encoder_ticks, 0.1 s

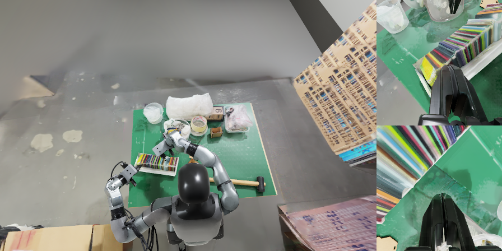R joints -123 -3 80 51 27 19 71, 309 146 70, 9 34 -93, 78 55 28, 0. L joints 28 58 58 -20 -41 16 -68, 210 270 80, 69 -57 -44, -71 -65 -27, 0. Camera -127 39 1052, 51 -2 -86, -4 -100 0
646,2017,2960,2626,2357,2265,2854,0,2363,2711,2707,1818,1577,2229,1280,0

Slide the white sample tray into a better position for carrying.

694,2017,2977,2626,2315,2147,2812,0,2342,2686,2640,1841,1616,2176,1292,0
